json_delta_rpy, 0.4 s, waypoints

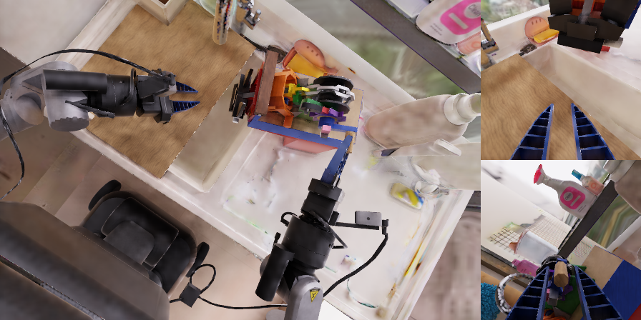R 467 -260 266, 97 20 13, 21 -50 -84, 36. L 415 63 67, 63 -62 -47, -70 -71 0, 23. Camera 249 -71 743, 15 -8 -98, 56 -81 15

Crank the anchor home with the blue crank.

{"right": {"position": {"x": -8.7, "y": -4.0, "z": 0.5}, "rotation": {"roll": 0.0, "pitch": -0.1, "yaw": 0.1}}, "left": {"position": {"x": 0.0, "y": 0.1, "z": 0.2}}}
